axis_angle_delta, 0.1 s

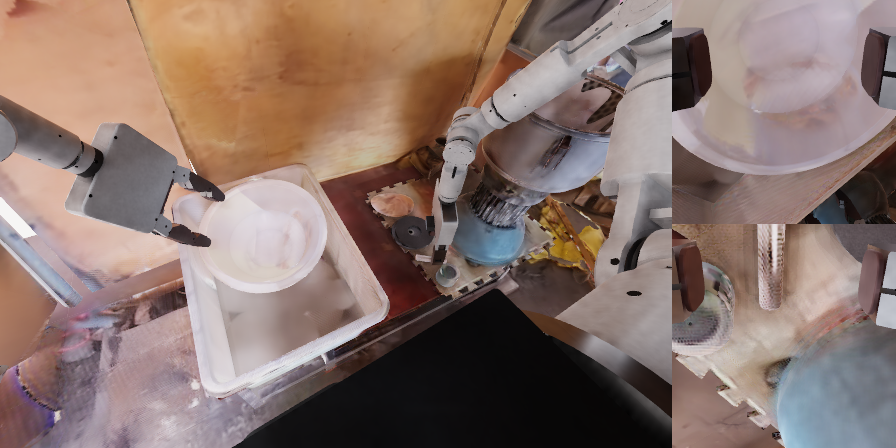R 426 -623 94, 7 -23 -97, 79 -58 19, 100. L 616 9 383, 25 -39 -88, 64 -61 46, 101. Base. Head -29 48. Camera 54 -29 896, 58 -32 -75, -48 -88 0

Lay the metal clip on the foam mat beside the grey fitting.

right position: 0.0 0.2 1.2; gripper: 10.1
left rotation: 0.62 -0.12 0.78 0.1
base: 0.0 0.0 0.0
head: 0.1 0.1
